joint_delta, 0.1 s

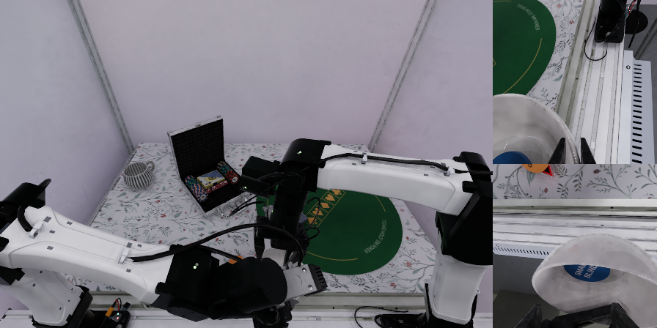R joints 67 109 102 -81 -25 69, 80 -35 179, -36 19 -91, -6 -98 -19, 57. L joints -93 98 68 -13 -15 -6, 19 -72 153, 23 -72 -66, -97 -21 -11, 12. Camera -161 16 656, 76 1 -64, 1 -100 0

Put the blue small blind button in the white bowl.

R455486545437507486499 L500500500500500500488
